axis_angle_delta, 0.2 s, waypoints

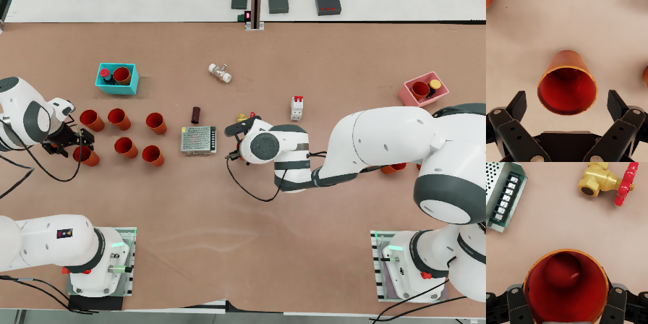R 347 36 70, 35 15 -92, 40 -92 -1, 66. L 328 633 88, -14 -4 -99, 30 -95 0, 89. Camera -39 29 1061, 32 2 -95, 1 -100 -1

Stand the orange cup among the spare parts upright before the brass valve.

right position: 0.2 0.4 -0.8; rotation: -0.53 0.70 0.48 0.5; gripper: 2.7
left position: 0.1 0.0 -1.5; rotation: -0.32 0.92 0.24 1.6
